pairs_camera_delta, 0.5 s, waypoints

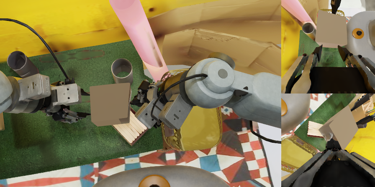R -23 24 938, -53 15 83, -70 -63 -34, 0. L -137 28 936, 54 11 83, 13 97 -21, 50. Camera 1111, 0 -21 -98

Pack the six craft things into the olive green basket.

R: position x=+75 y=+17 z=-9 rotation rx=+0.1 ry=-1.1 rz=+0.2 | L: position x=+86 y=+14 z=-8 rotation rx=-0.2 ry=+1.3 rz=+1.3 grip=-1
